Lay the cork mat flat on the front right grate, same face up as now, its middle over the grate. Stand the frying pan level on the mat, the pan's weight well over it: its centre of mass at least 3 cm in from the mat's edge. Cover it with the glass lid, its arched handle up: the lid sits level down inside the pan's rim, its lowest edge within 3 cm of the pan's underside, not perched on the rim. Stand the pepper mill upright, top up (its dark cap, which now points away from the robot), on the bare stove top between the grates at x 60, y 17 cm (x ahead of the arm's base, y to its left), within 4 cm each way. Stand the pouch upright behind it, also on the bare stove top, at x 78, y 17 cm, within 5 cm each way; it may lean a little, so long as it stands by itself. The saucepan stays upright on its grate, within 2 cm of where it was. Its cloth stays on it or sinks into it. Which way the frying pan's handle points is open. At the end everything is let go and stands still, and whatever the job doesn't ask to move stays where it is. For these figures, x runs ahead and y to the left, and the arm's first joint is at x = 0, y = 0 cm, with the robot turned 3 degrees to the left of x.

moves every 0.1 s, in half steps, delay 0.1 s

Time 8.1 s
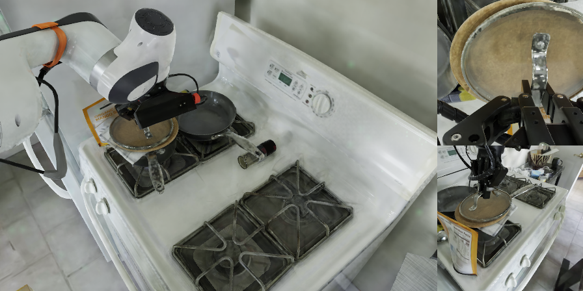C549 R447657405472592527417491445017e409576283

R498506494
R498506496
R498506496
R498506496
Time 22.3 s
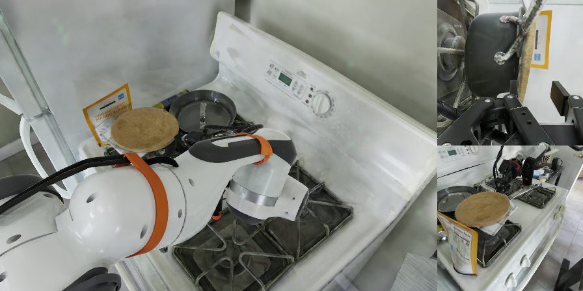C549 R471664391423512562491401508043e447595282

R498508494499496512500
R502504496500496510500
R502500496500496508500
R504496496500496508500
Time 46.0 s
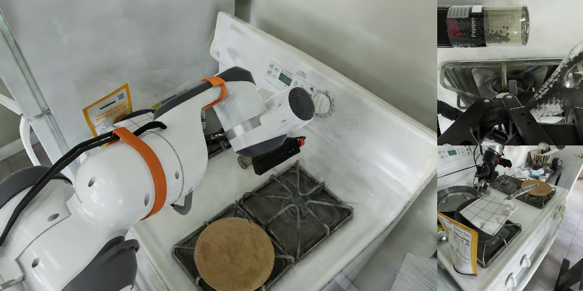C549 R508682408464581547418496444039e448603293

R489498512504502496467
R492498510504502494475
R492498510504502494475
R492498510504502494475
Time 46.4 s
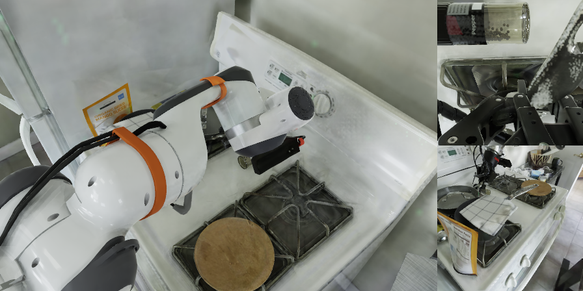C549 R507681408464581547418496444025e448603293

R492498510504502494490
R492498510504502494490
R494500510504502496490
R494500508
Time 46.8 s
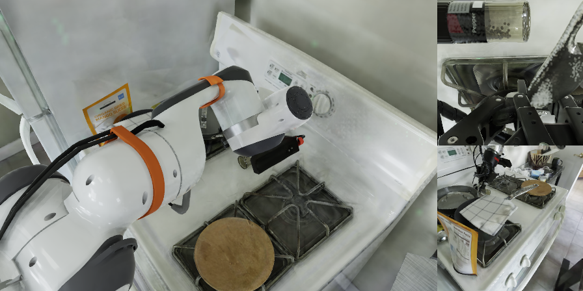C549 R507681408466581547417498444025e447602293

R494502506
R494504506
R494504506
R494502506
R494502506
R494502506
R494502506
R494502506
R496502506
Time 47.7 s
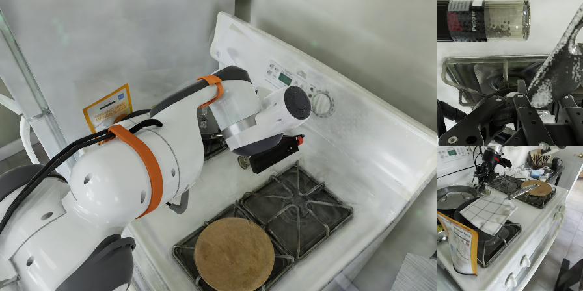C549 R507681409466581548417498445025e447602293

R496502504
R496502502
R496502502
hold
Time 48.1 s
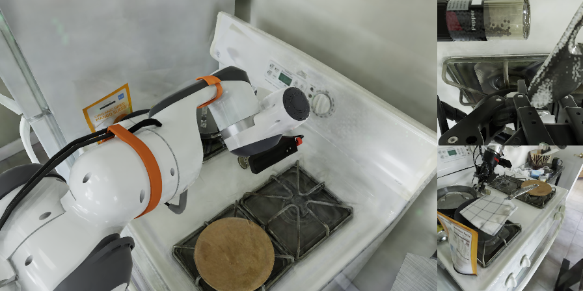C549 R507681409467581549416498445025e447601293

hold
hold
hold
hold
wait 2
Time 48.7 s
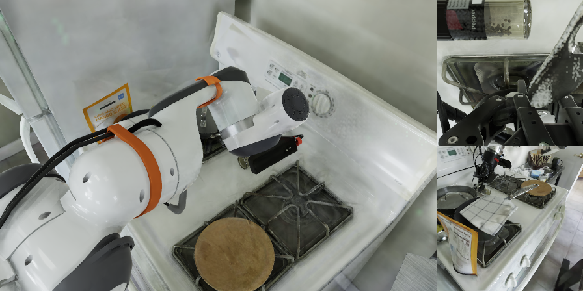C549 R507681409467580549417499445025e447601293

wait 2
R506474502502498502490
R512450509
R520426509506498504490
R528400509508498504490
R549388488508500504490
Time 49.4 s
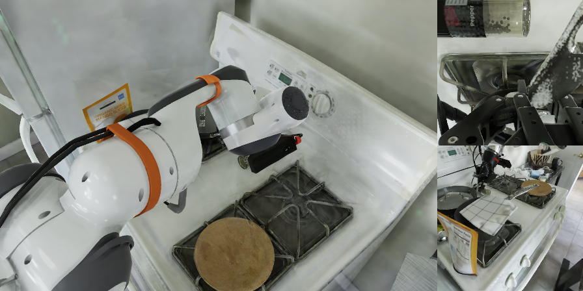C549 R506680409466580549417499444025e447601293

R563384469508502504490
R571396443506502504490
R569408427506502504490
R559418427506500504490
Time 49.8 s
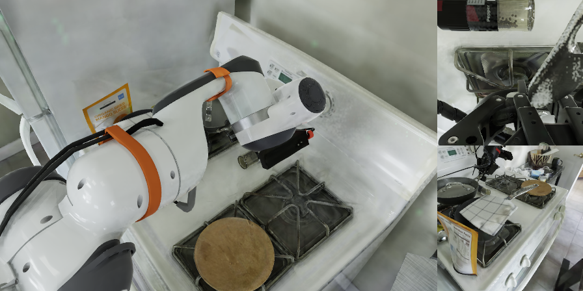C549 R513672405465580550418499443025e448601291

R546426420506496504490
R534432415504494504490
R526434411504490504490
R517436433504494502490
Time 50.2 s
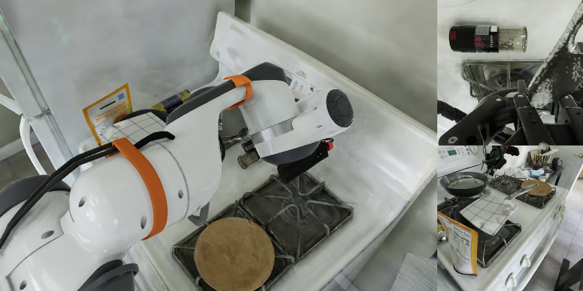C549 R520669393464579549419499442025e450600286

R515440429504494502490
R512444420504492502490
R510446406504490502490
R510446418504492502490
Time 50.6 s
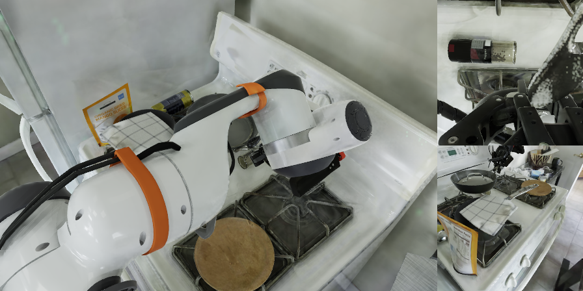C549 R523668383462579548421499438025e451599282

R510446412504494502490
R510446410504492502490
R509446400502492504490
R506446418502494504490
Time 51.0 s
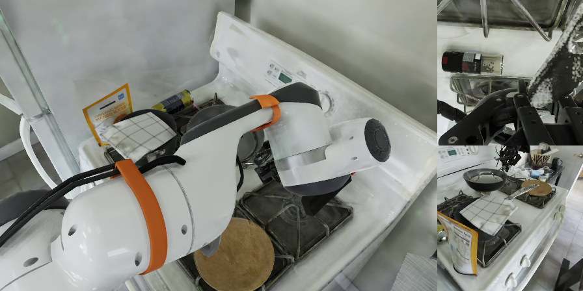C549 R526668371460579547424500435025e451597277

R506448414502494502490
R506450410502492502490
R507450400502492502490
R504450416502494502490
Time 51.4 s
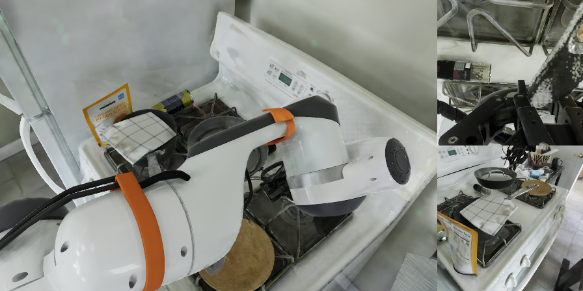C549 R528668360458579545426500432025e451595273

R504450410500494502490
R502452406500492502490
R503452398500492504490
R502452414500494504490
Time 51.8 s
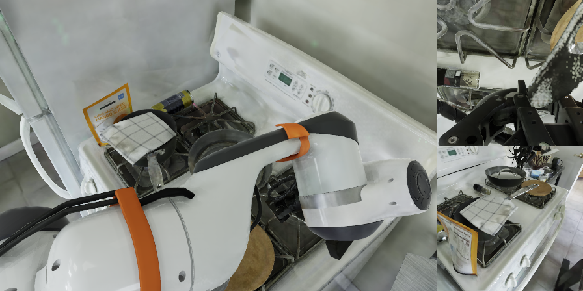C549 R530668348457578544429500430025e451594269

R502454412500494504490
R502454408500492502490
R501454398500492502490
R500454414500494502490
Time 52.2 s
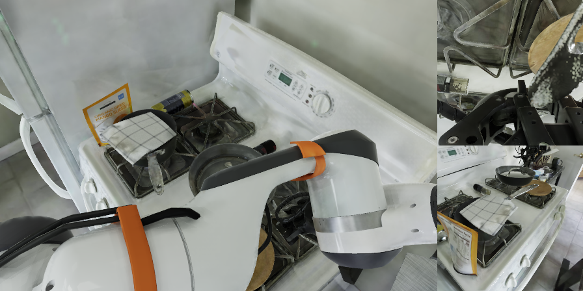C549 R532668337455578543431500427025e451594266

R500454410500494504490
R498454406500492504490
R499454396500492504490
R500452414500494504490
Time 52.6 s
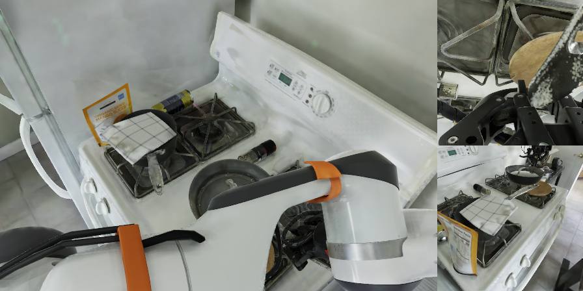C549 R533669325454578541434500425025e452593262

R502456410500494504490
R502460408500492504490
R499458424500492504490
R499472442500494504490
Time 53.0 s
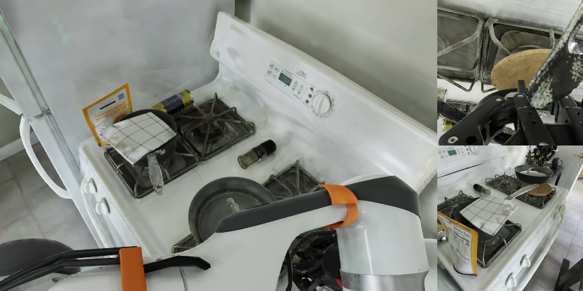C549 R534669314453578540436501423025e452593259

R500486462
R497498476
R495508484
R499510486
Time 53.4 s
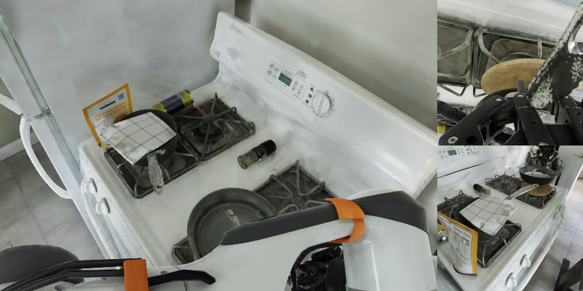C549 R534672309452578539438501422025e452594258

R503508486
R505496486
R505490484498502500490
R507484484496502498490
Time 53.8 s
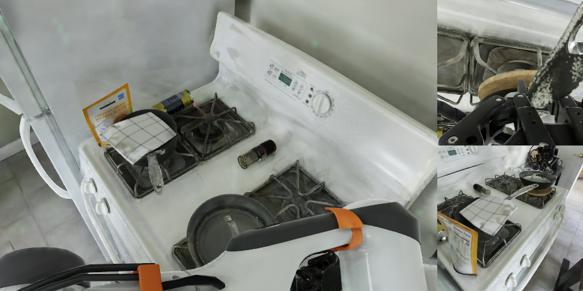C549 R534677308451578539438500421025e453595257

R509484484
R507484484496502498490
R509486482494502496490
R511490482494502496490
R511490482494502496540
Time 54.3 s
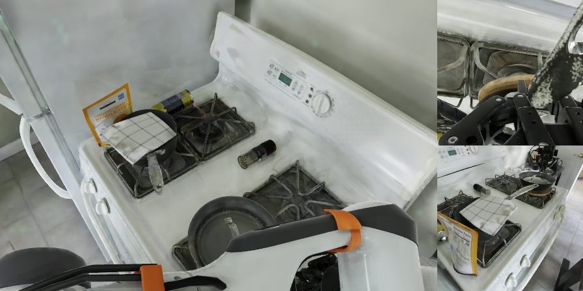C549 R534679308451578539438500422025e453595257

R511490482494502496540
R511490482494502496540
R511492480494502496530
R509496480494502498521
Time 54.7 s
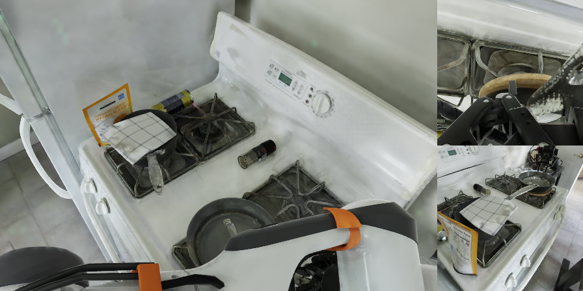C549 R534678308452579539438501422045e453595257

R509498480494500498511
R509498480494500498500
R509498480494500498500
R509498480494502498500
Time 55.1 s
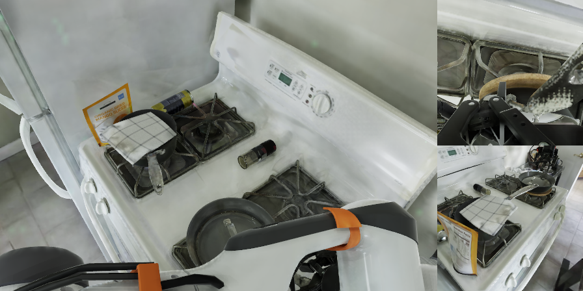C549 R535678308452579539438501422066e453594257

R509498480494502498500
R509496482494502498500
R507496482494502498500
R507496482494502498500
R507496482494502498500
R507496482494502500500
R507496482494502500500
R507496484
R507496486
R505496488
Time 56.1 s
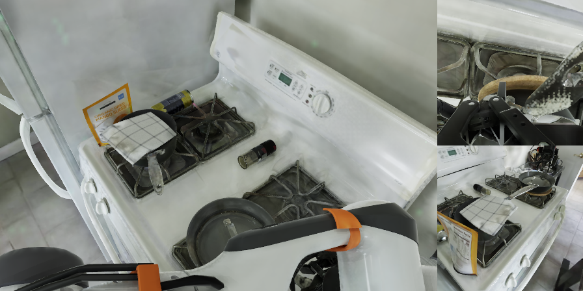C549 R535678308453579538438501422066e453594257

R504494492
R504494496
R502494498
R502496500
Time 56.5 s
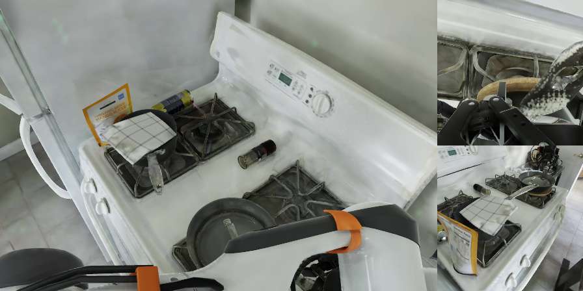C549 R535678306453580537438500422066e453594257

R500496500
R500496500
R500496500
R500496500
R500496500
R502496500
R500496500
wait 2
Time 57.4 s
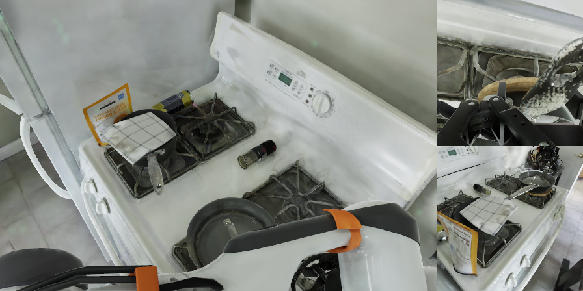C549 R536678306453580537437500422066e453594257

hold
R508454494498506500500
R517408487496514500500
R518390501494522502500
R513390519492530502500
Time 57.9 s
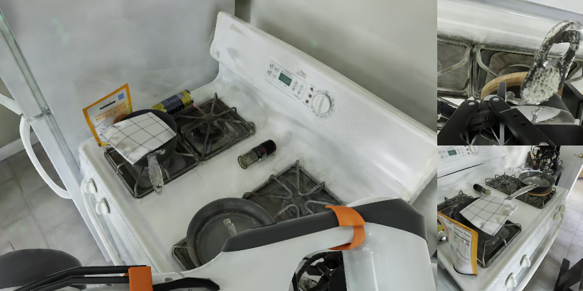C549 R537672305455581537434498425066e452594257

R500424554492536502500
R488456584494540504500
R486482583496534502500
R484498589494536502500
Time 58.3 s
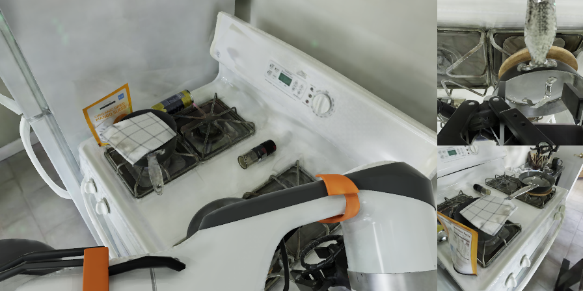C549 R539659311462584540422494437066e448590258

R482502593494542502500
R482502579496538500500
R480498581496538500500
R480496583494542500500
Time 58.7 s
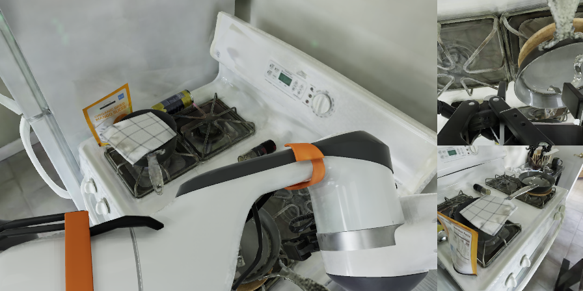C549 R537659323469585542413491452066e444586262

R483496571496538500500
R480498577494538500500
R480498583494542500500
R483500571496538500500
